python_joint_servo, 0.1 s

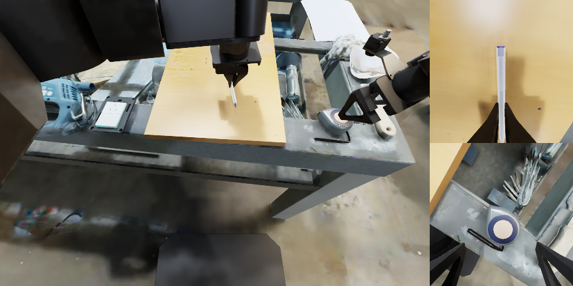R joints -45 66 53 -120 -72 -20 74, 489 -286 70, 29 16 -94, 47 -88 -1, 86. L joints 80 -4 -91 80 104 81 -63, 593 -18 45, 5 1 -100, 10 -99 0, 7. Torso joints 40. Base. Camera 218 26 389, 50 0 -87, 0 -100 0
right.servo_j([-0.784, 1.160, 0.928, -2.100, -1.261, -0.347, 1.290])
right.gripper.move(0.086)
left.servo_j([1.403, -0.078, -1.593, 1.398, 1.820, 1.415, -1.103])
left.gripper.move(0.007)
torso.move(0.040)
base.move(0.000, 0.000, 0.000)

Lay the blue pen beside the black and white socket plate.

right.gripper.move(0.085)
left.servo_j([1.404, -0.213, -1.595, 1.549, 1.821, 1.402, -1.104])
left.gripper.move(0.000)
